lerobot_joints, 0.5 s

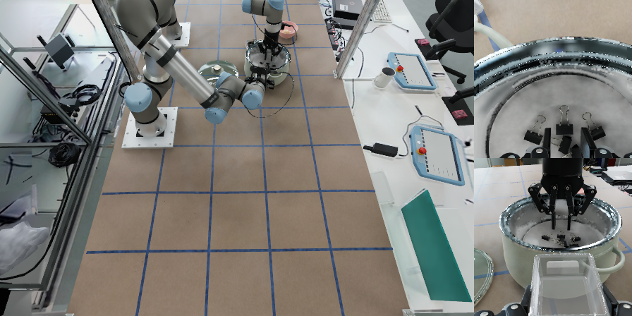R joints 68 -75 121 -120 -28 -109, 549 -188 148, 20 87 -46, 97 -22 0, 64. L joints -108 -122 -84 -63 90 -87, 606 32 92, 0 0 -100, 93 -37 0, 32. Camera 429 -1113 1015, 0 48 -88, 100 0 0
{"right_j1.pos": 68.5, "right_j2.pos": -75.1, "right_j3.pos": 121.1, "right_j4.pos": -119.9, "right_j5.pos": -27.8, "right_j6.pos": -108.7, "right_grip.pos": 73, "left_j1.pos": -108.4, "left_j2.pos": -122.3, "left_j3.pos": -83.5, "left_j4.pos": -63.3, "left_j5.pos": 90.1, "left_j6.pos": -87.2, "left_grip.pos": 37}

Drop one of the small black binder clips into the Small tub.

{"right_j1.pos": 68.5, "right_j2.pos": -75.1, "right_j3.pos": 121.1, "right_j4.pos": -119.9, "right_j5.pos": -27.8, "right_j6.pos": -108.7, "right_grip.pos": 27, "left_j1.pos": -108.4, "left_j2.pos": -123.8, "left_j3.pos": -84.8, "left_j4.pos": -60.6, "left_j5.pos": 90.1, "left_j6.pos": -87.4, "left_grip.pos": 37}
